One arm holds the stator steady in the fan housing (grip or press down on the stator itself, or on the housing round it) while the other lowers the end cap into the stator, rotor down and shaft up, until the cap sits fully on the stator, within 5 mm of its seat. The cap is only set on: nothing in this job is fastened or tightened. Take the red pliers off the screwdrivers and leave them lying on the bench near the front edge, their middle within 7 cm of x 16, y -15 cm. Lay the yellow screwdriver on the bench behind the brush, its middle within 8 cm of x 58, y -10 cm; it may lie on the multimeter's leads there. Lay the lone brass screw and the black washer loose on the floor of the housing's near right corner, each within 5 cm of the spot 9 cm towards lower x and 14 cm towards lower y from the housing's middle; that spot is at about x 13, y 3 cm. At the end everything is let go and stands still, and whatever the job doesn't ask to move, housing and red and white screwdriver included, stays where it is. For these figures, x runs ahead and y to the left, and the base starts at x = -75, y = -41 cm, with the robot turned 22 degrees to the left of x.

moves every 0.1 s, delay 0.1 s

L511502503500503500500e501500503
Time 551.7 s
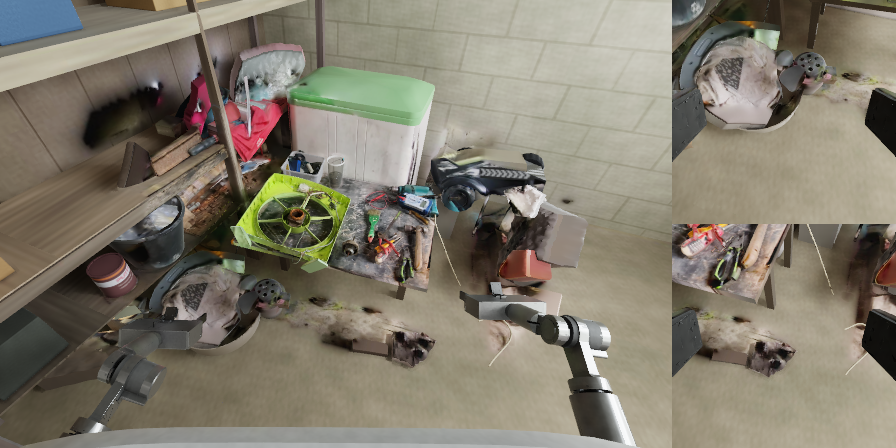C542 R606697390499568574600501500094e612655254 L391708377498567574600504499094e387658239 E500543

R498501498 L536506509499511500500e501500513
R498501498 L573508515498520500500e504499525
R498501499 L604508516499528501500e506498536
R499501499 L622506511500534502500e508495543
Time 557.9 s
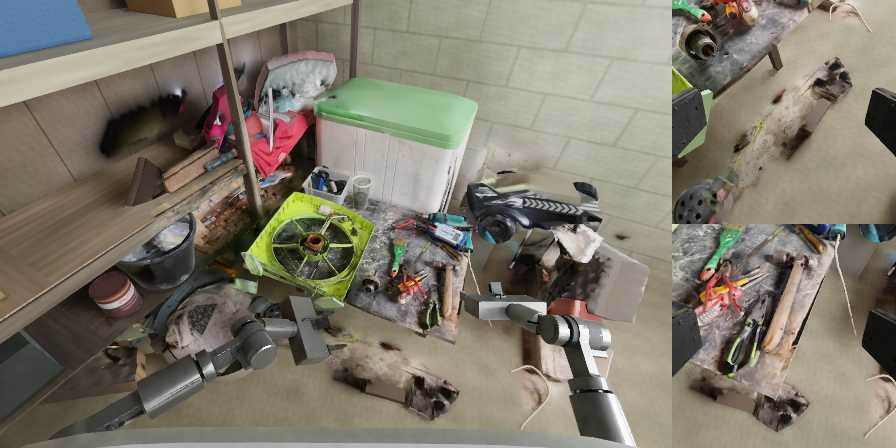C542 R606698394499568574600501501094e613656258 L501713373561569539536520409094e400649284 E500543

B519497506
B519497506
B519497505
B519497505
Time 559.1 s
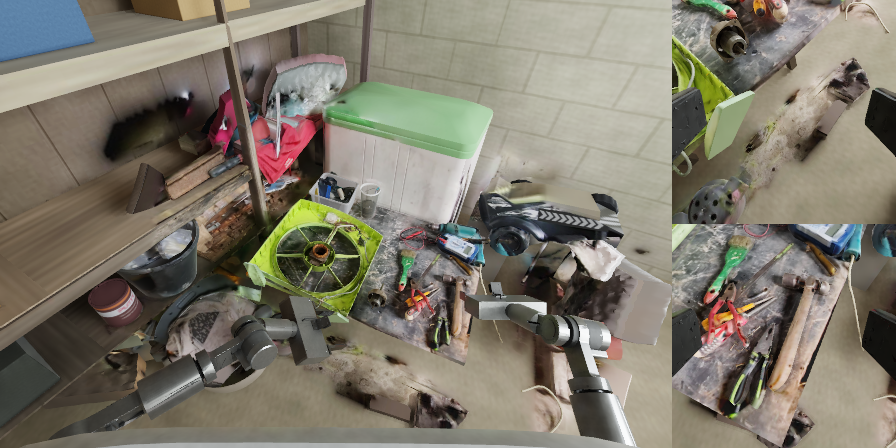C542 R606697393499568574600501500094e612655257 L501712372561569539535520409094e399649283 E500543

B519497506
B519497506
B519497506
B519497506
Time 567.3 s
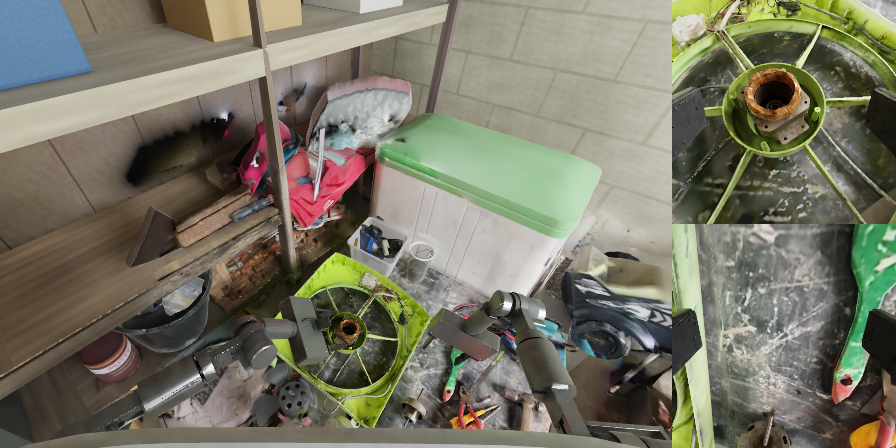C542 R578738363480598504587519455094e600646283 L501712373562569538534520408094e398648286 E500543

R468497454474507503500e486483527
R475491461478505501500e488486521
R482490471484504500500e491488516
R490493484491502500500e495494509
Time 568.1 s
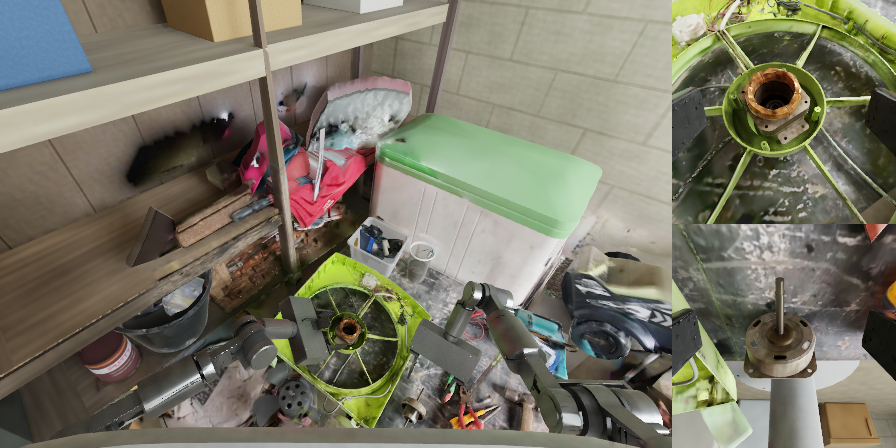C542 R564736341475591466580500440094e593639296 L501712373562569538534520408094e398648286 E500543

hold
R500503499500500500460 L501504502500500498500
R499505499500500500460 L501507505500501497500
R498506499500500500460 L501509507501501497500
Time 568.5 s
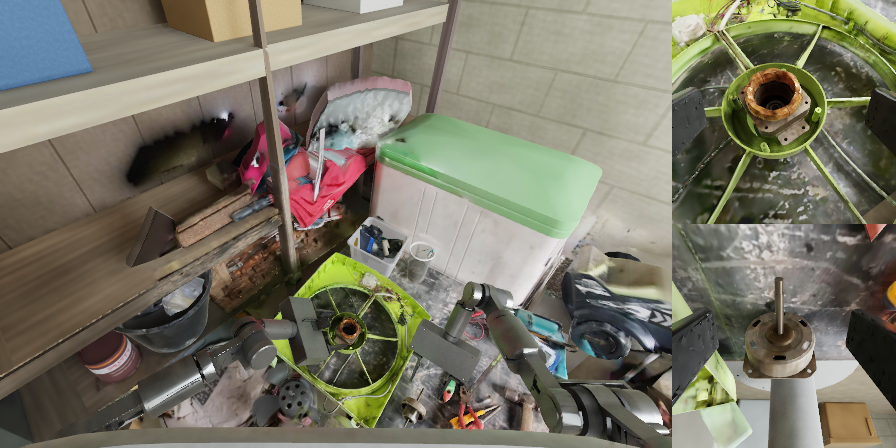C542 R564736341475590466580500440075e593639296 L501713373563568538534520408094e398648286 E500543

R497508498500500500468 L501510508501501497500
R497508498500500500484 L501511508501501496500
R498504499500500500495 L501505506
R498504499 L501505505500500498500
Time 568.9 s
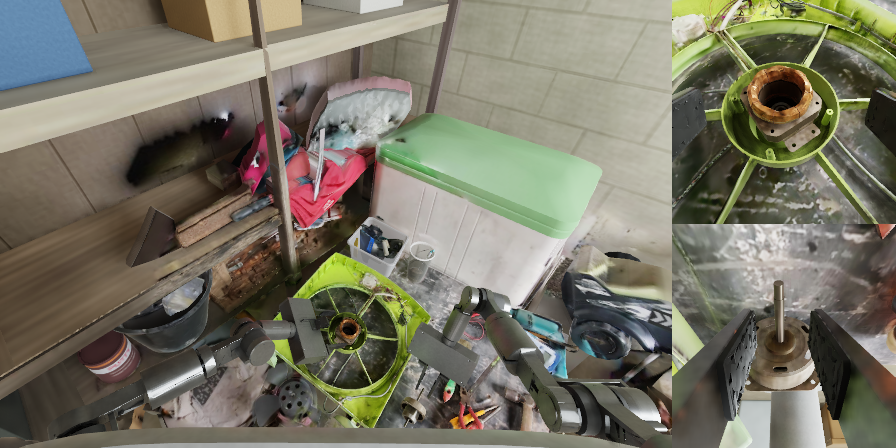C542 R563739340475590465580499440029e593638297 L502718377567564538534519408094e397646290 E500543

R498506498 L501508506501501497500
R498506498 L501508506e504496507
R498505498 L500507506500500498500e506497505
R499505498 L502507504
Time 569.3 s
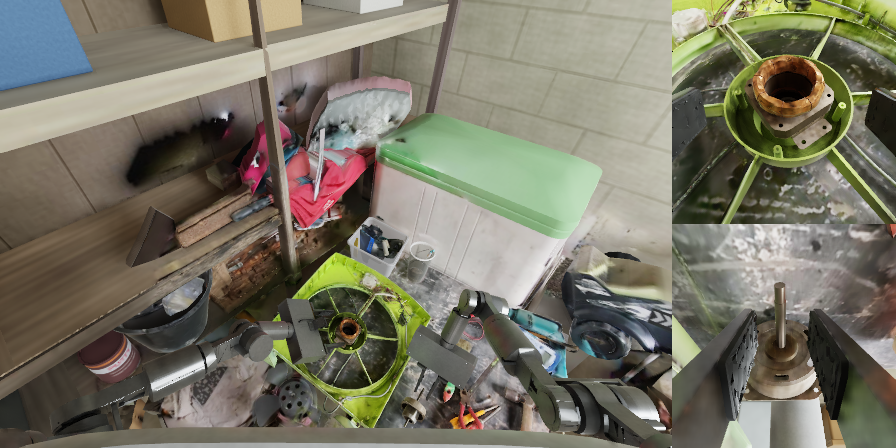C542 R562742339475590465580499440028e592638297 L501721379569562538533520408094e398644294 E500543

R499505499 L502506504500500498500
R498504499 L501506503
R498503499 L500505503500500498500
R499504499 L502504503e508500500
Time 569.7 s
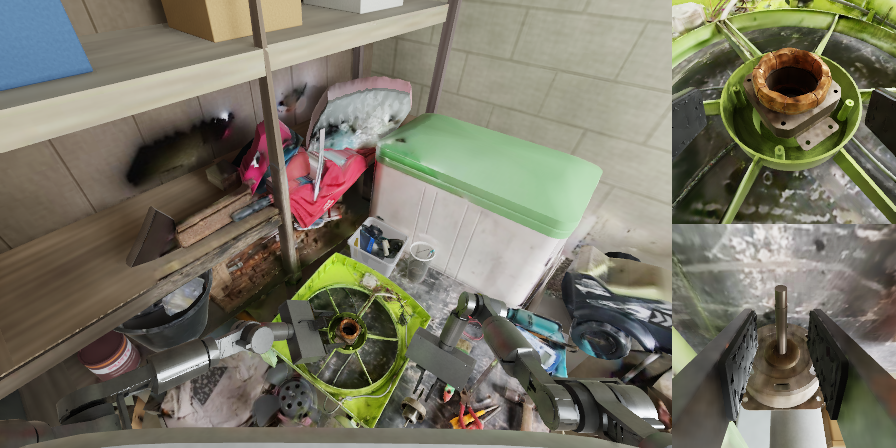C542 R561743339475590465580499440028e592638297 L501724381570560538533519408094e399642297 E500543

R499504499 L501504503e510501498
R499502499 L501503501
R499502499 L501503501
R499502499 L501503501
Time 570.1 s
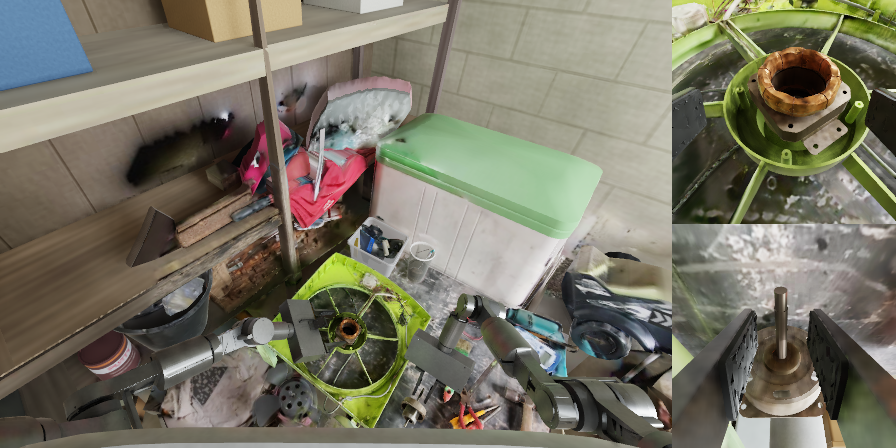C542 R561745338475590465580499440028e592637298 L502726382571559538533519408094e402641297 E500543

R499502499 L501503500
L501503500
R500502500 L501503501501500499500
R499502500 L501503501
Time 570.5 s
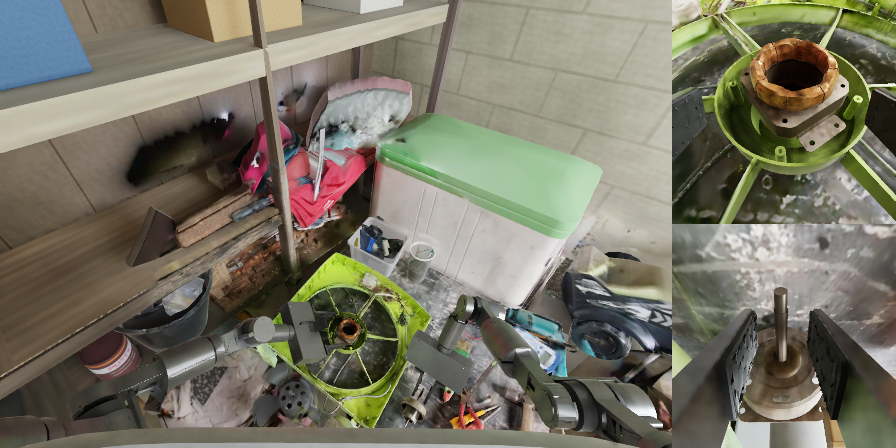C542 R561746338475590465580499440028e592637298 L502728382571559538533520408094e404641297 E500543

R499501499 L501503500
R499502499 L501502500
R499502499 L501503500
R500502500 L501503500
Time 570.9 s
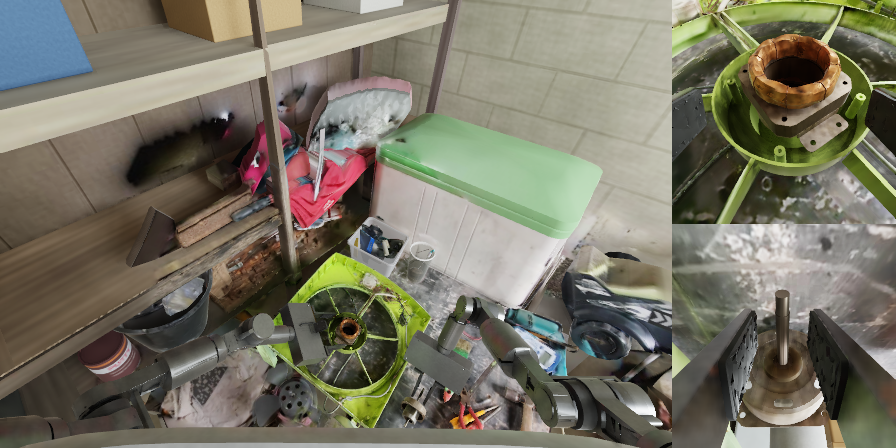C542 R561746338475590465580499440028e591637298 L502729382571559538533520408094e406641297 E500543

R500502500 L501502500
R499501499 L501502500
R499502499 L501503500
L501502501
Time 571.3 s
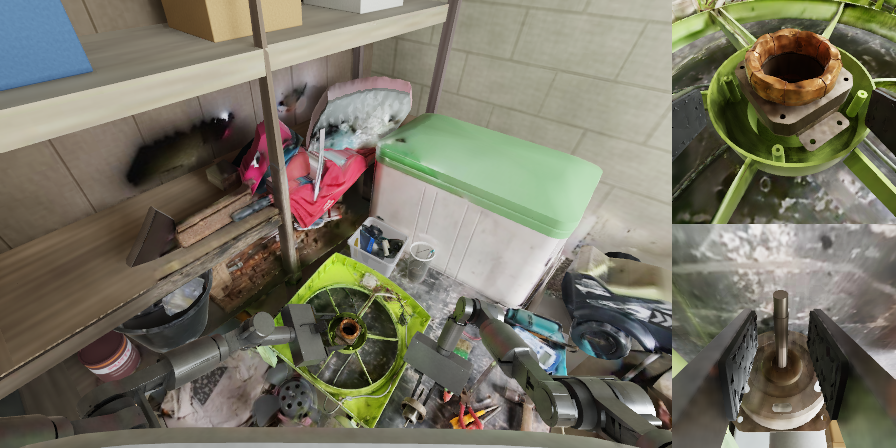C542 R561747338475590465580499440028e591637298 L502730382571559538533520408094e408641297 E500543

hold
Le497498504
Le497498503
hold
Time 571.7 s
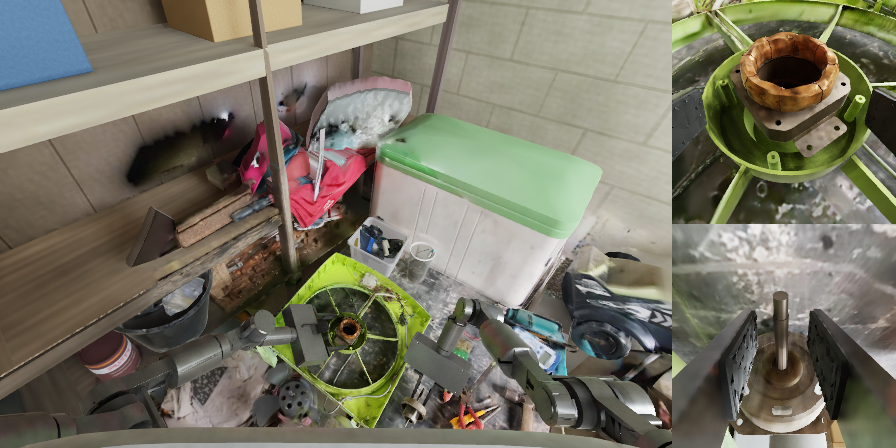C542 R560747338475590465580499440028e591637298 L504730382572558538533519408094e409640298 E500543

hold
hold
hold
R500500500500500500472
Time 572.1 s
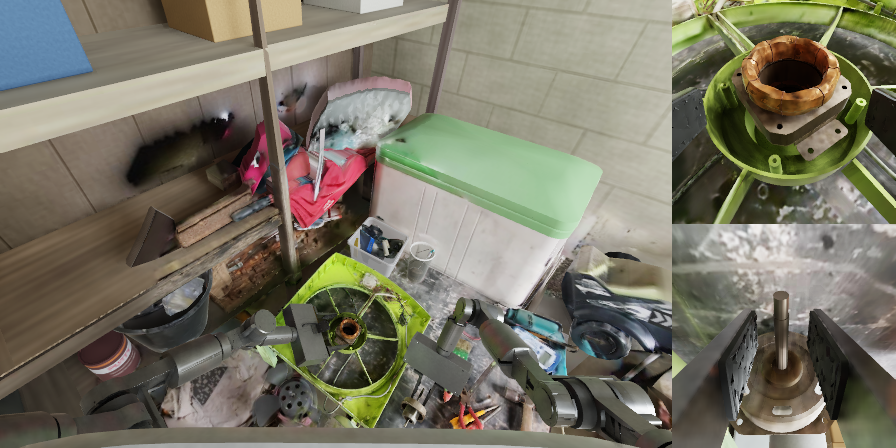C542 R560747338475590465580499440028e591637298 L504730382572558538533519408094e409640298 E500543

R500500500500500500472
R500500500500500500493
R500500500499500500494
R500500500500500500494
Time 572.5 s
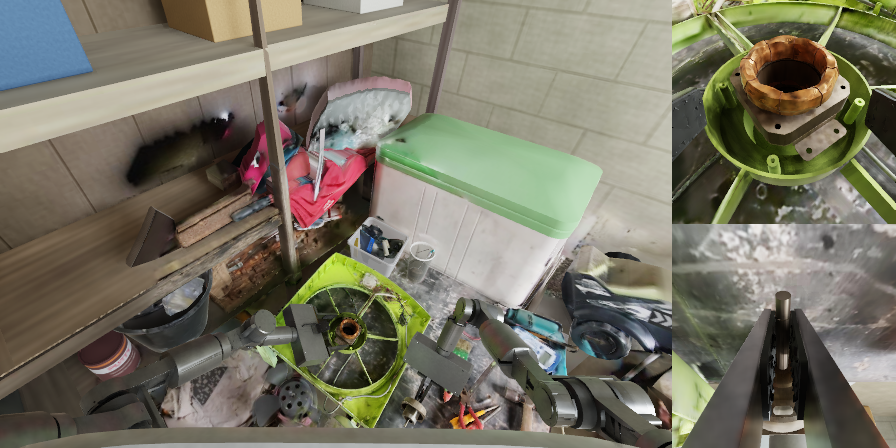C542 R560747338475590465580499440007e591637298 L504730382572558538533519408094e409640298 E500543

R500499501500500500494
R500500498
hold
hold
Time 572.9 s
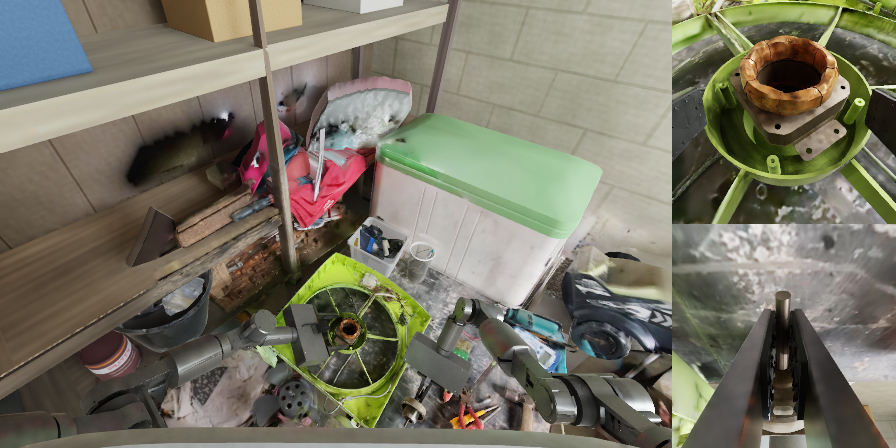C542 R560747338475590465580499440007e591636299 L504730382572558538533519408094e409640298 E500543

hold
R500490500
R500480500
R497470501503498502494
R495463503507496503494
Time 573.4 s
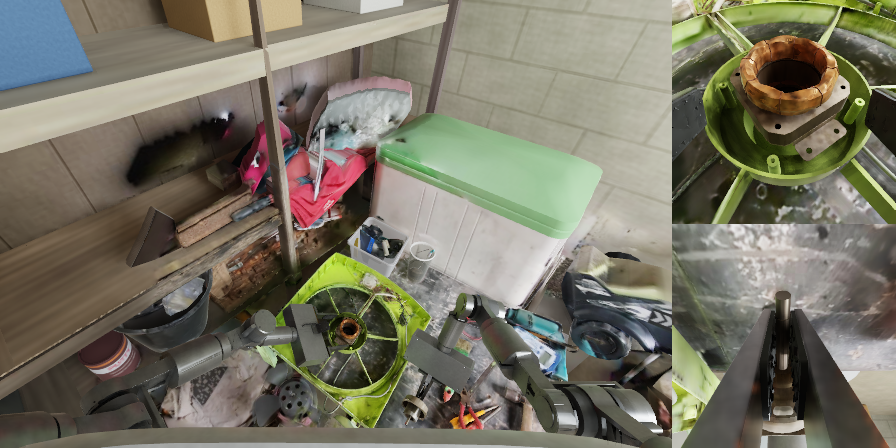C542 R560741338475591466581500441007e591640294 L504730382572558538533519408094e409640298 E500543

R492473506511494505494
R489484508513493508494
R489489508514492508494
R489490509514492508494
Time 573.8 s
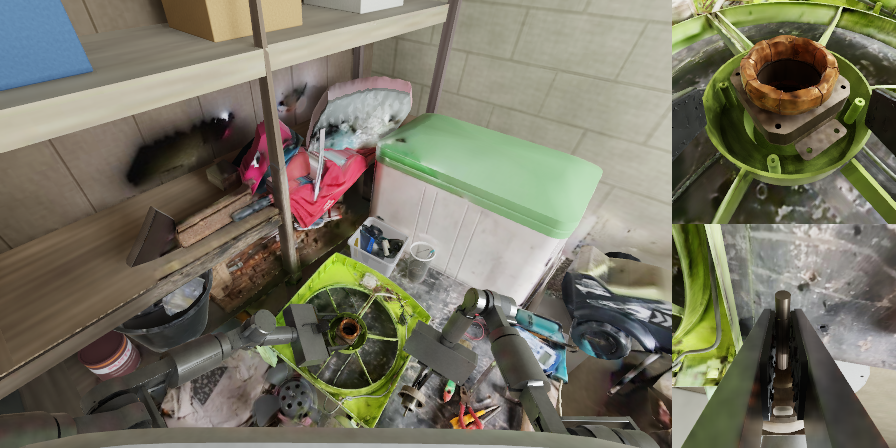C542 R556730342470593479585517451007e592647282 L504730382572558538533519408094e409640298 E500543

R488490509514492508494
R489490510514492507494
R489491509514492507494
R488490510514492508494
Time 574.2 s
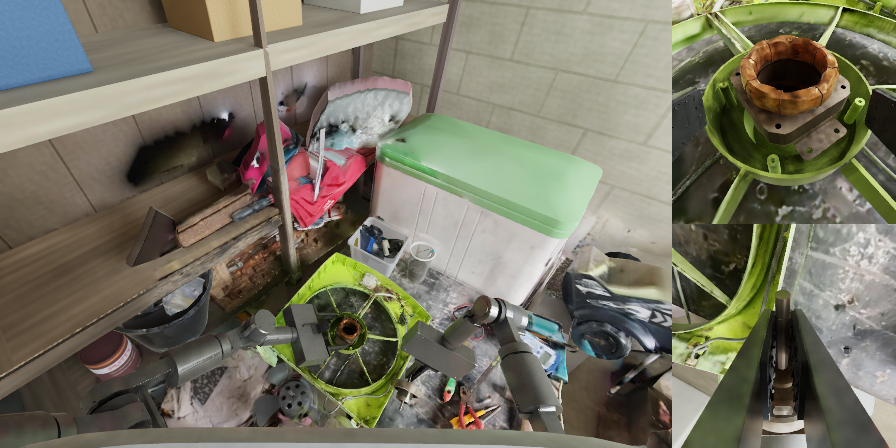C542 R551726346461592495588536469007e593651273 L504730382572558538533519408094e409640298 E500543

R488490510514493508494
R489490510515493507494
R488490510515492506494
R488490511515492506494
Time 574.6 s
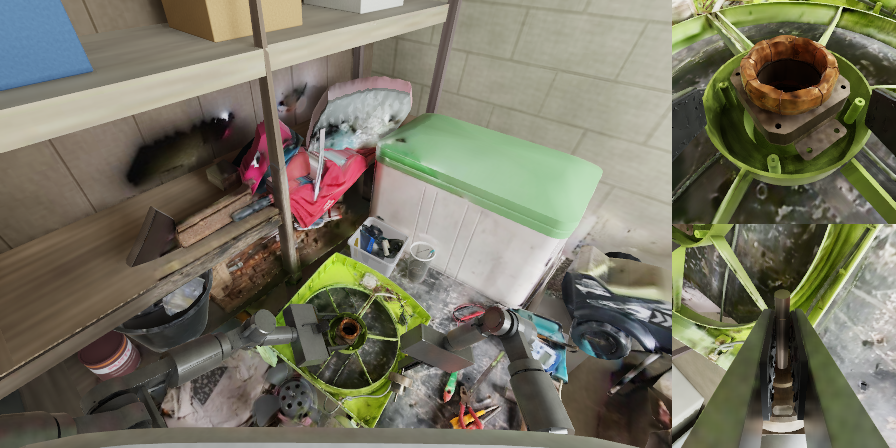C542 R546722350451587508586549488007e594654267 L504730382572558538533519408094e409640298 E500543

R488489511516493506494
R488489510516493505494
R488489510516493504494
R488489511516494504494
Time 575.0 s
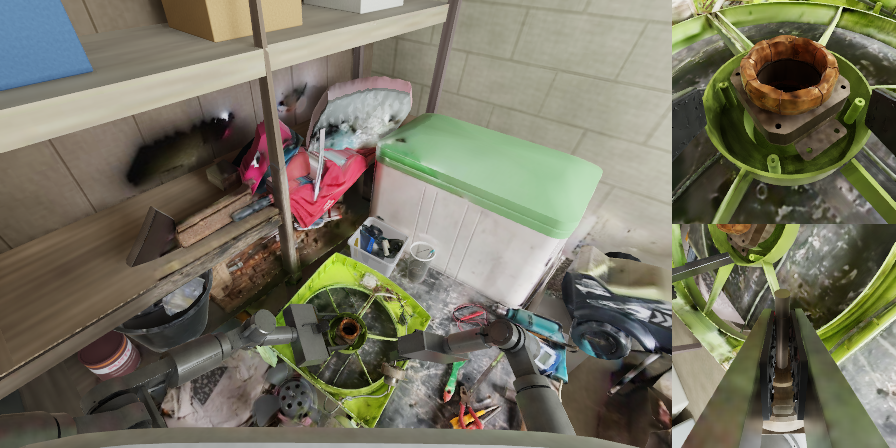C542 R540716355442578524581556515007e595656260 L504730382572558538533519408094e409640298 E500543

R488489511516494503494
R488489511516494502494
R488488511517495502494
R488488511517495502494
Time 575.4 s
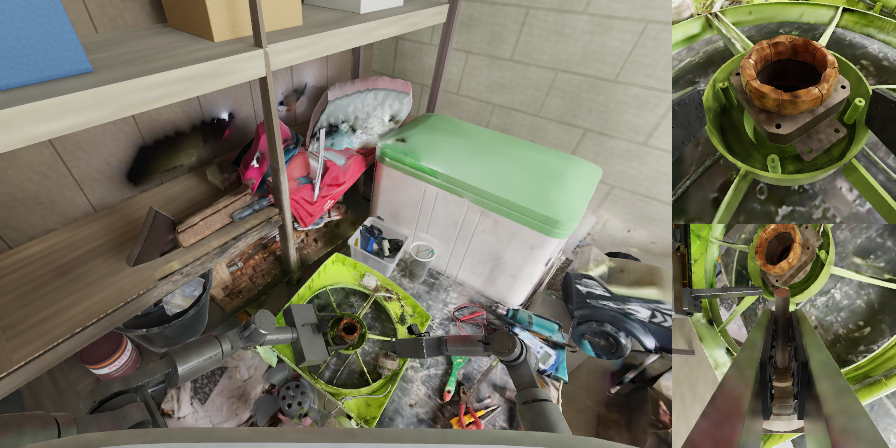C542 R535711361436568537577552537007e595657255 L504730382572558538533519408094e409640298 E500543

R488489511517495501494
R487489511517496501494
R487489511517496500494
R487488511517496500494
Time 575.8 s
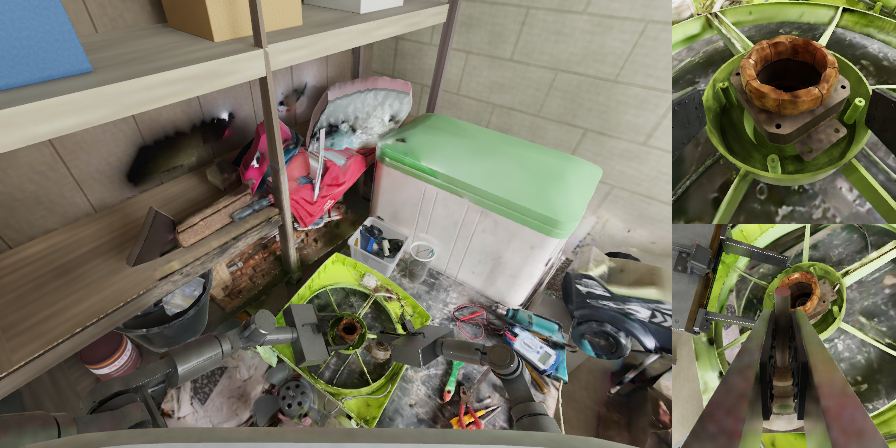C542 R530706366433556548573539556007e594657250 L504730382572558538533519408094e409640298 E500543

R488488511517497500494
R488489511517497499494
R488488511518496499494
R488488511518496500494
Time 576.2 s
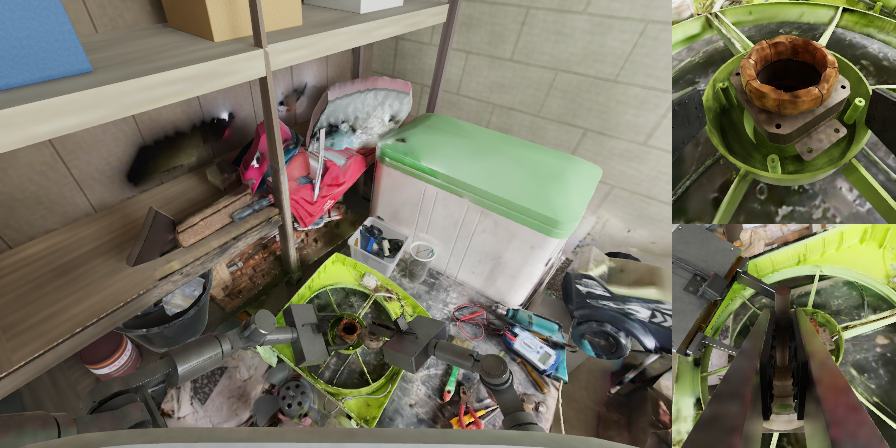C542 R525701371430542557569520569007e591657248 L504730382572558538533519408094e409640298 E500543

R489491510514497500494
R489493509512498501494
R490494509512498500494
R491501508506499501494
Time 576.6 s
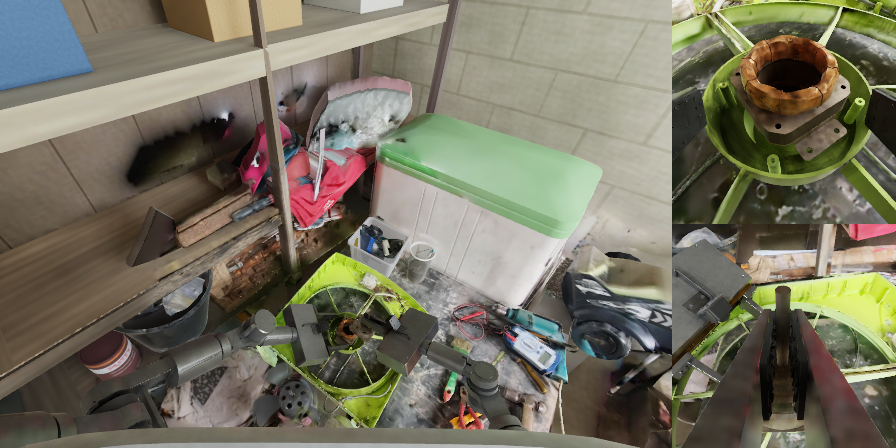C542 R519698374427530562565502576007e588657250 L504730382572558538533519408094e409640298 E500543

R493506507502500501494
R494507506
R494507506502500500494
R495506506
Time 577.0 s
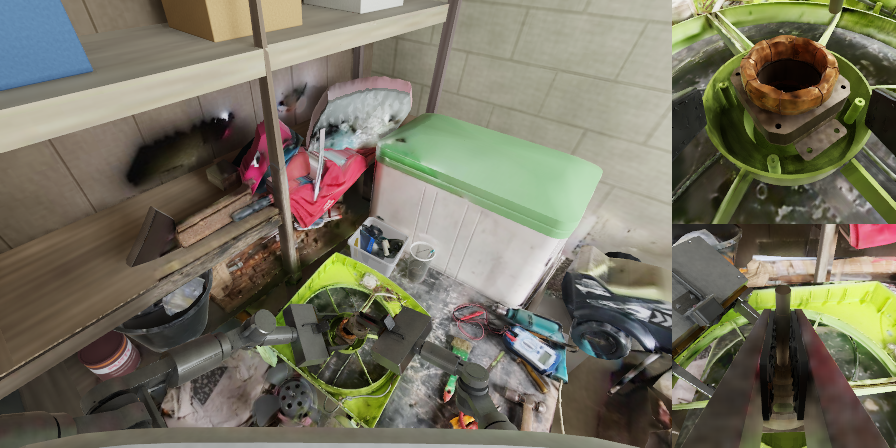C542 R517701377427527563565499576007e584656253 L504730382572558538533519408094e409640298 E500543

R496505505
R497503504501499500494
R497503503
R497504503
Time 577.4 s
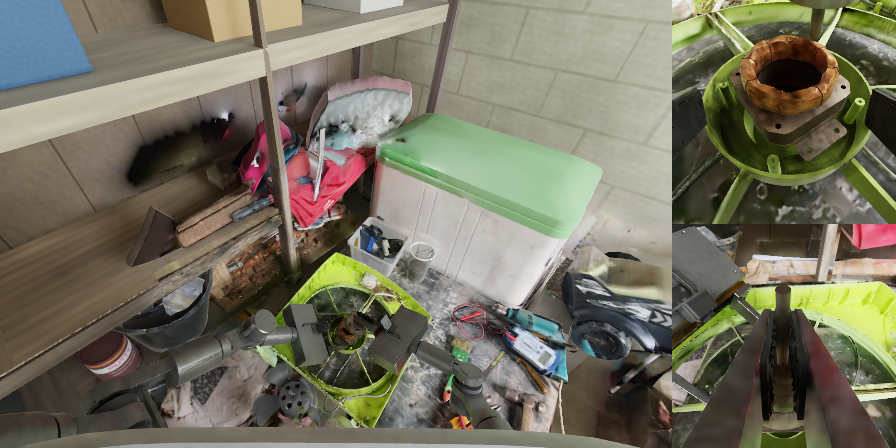C542 R515703379426526562564497577007e582655256 L504730382572558538533519408094e409640298 E500543

R497504503
R498504503
R498503502
R498503502
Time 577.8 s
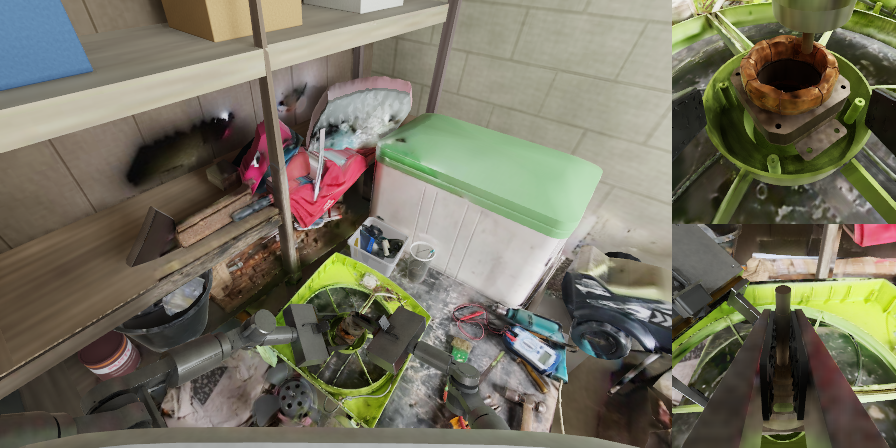C542 R514705380426526562564497577007e581655258 L504730382572558538533519408094e409640298 E500543

R498503502
R498502502
R498502502
R498502502
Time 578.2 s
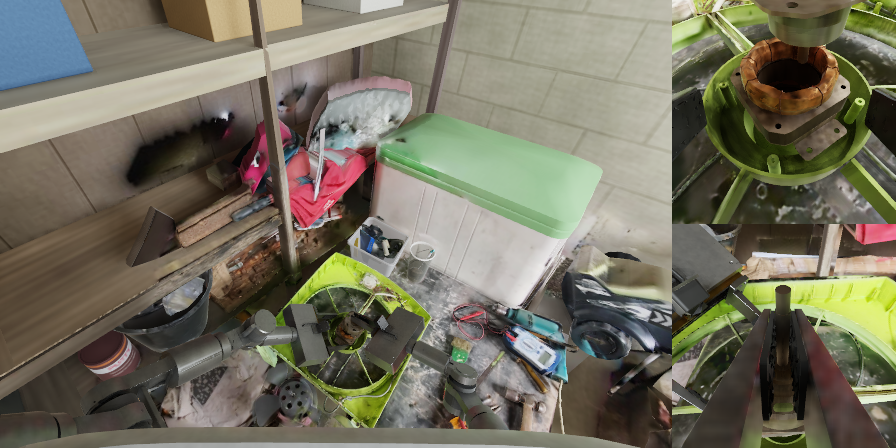C542 R514707381426526562564497577007e581654260 L504730382572558538533519408094e409640298 E500543

R499502502
R499502501
R499502501
R498502502
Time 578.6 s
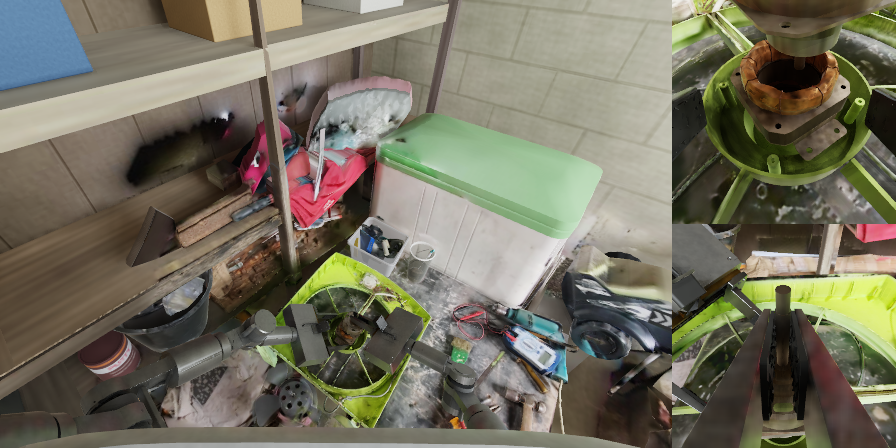C542 R513708381426526562564497577007e580654261 L504730382572558538533519408094e409640298 E500543

R498502502
R498502502
R499502501
R499501501
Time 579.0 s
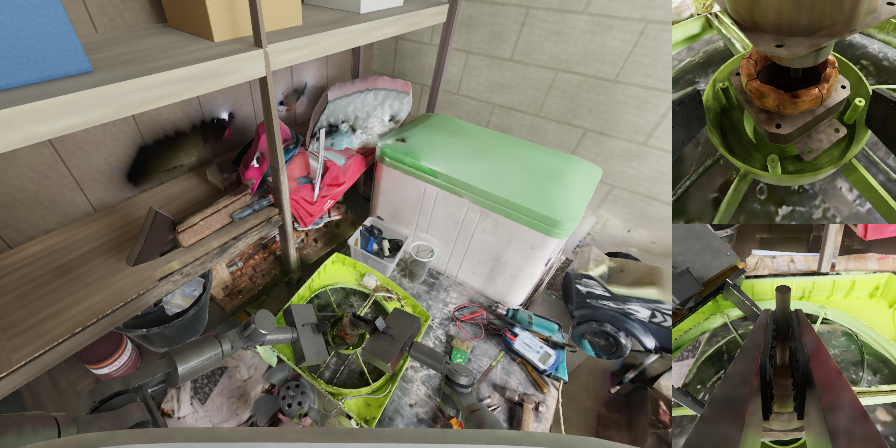C542 R512709382426526562564497577007e580653262 L504730382572558538533519408094e409640298 E500543

hold
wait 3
L499501499
L499503499
L499503499
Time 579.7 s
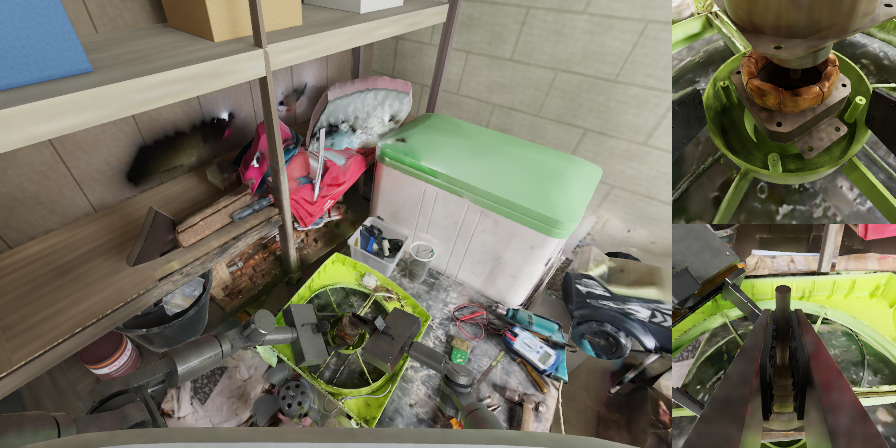C542 R512709382426526562564498577007e579653263 L503730382572558538533520408094e409640298 E500543

L500502499
L499503499
L499503499
L500500500
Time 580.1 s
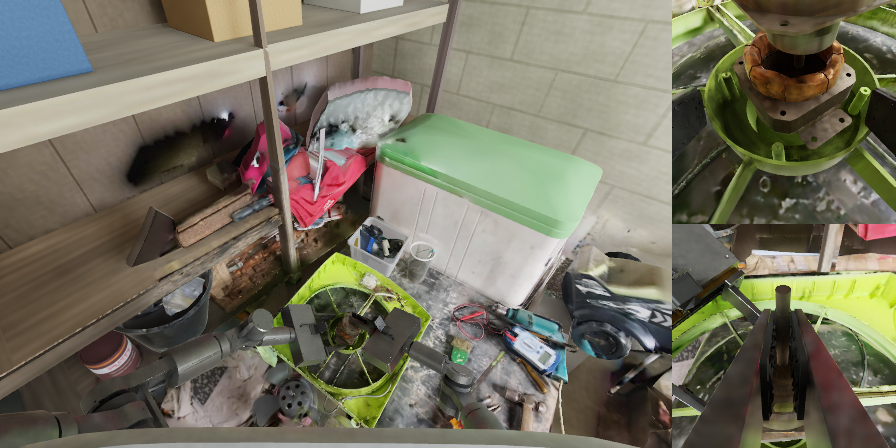C542 R512709382426526562564498577007e579653263 L502731382572558538533520408094e409640298 E500543

L500500500
hold
hold
L499501499
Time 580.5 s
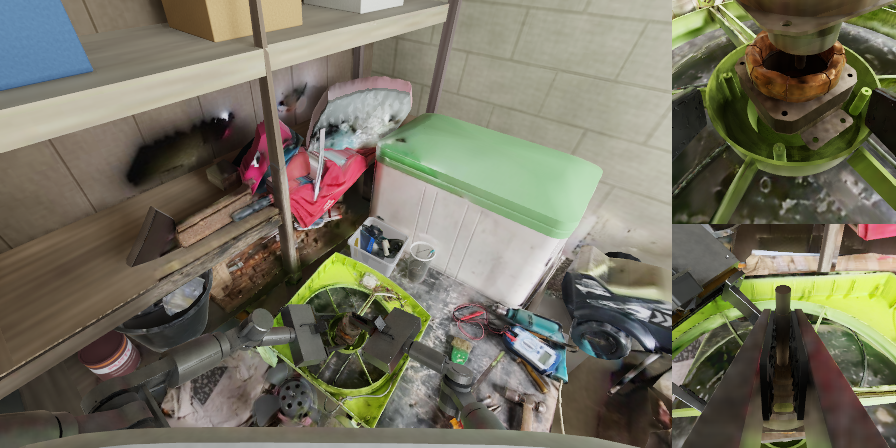C542 R512709382426526562564498577007e579653263 L502731382572558539534519408094e410640298 E500543

L499503499
L499503499
hold
hold
